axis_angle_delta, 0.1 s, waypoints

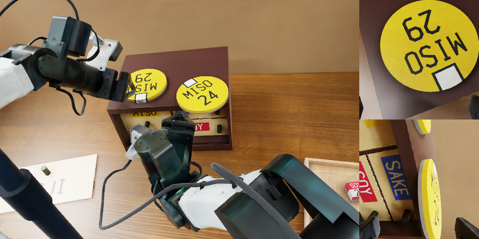R 336 -33 199, 98 9 -19, 20 -19 96, 59. L 411 132 248, 63 -15 -76, -24 -97 -1, 87. Camera -116 -201 700, 66 24 -71, 18 -97 -16

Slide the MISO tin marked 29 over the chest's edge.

right position: -0.7 -1.7 1.5; rotation: -0.49 -0.83 -0.26 9.8; gripper: 5.9
left position: 1.1 -1.4 0.6; rotation: -0.19 0.12 -0.97 2.6; gripper: 8.8
